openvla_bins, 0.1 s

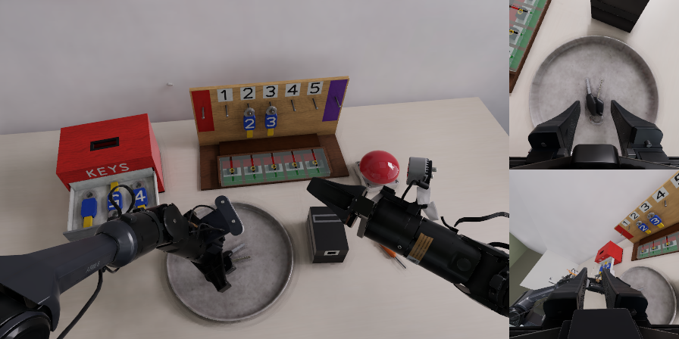R 94 27 498, -81 -43 40, 34 21 92, 25. L -62 172 697, 36 40 84, 46 71 -54, 54. Camera 698, 0 -61 -79

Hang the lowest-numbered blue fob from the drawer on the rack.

128 128 128 128 128 128 65 120 117 123 129 120 119 141
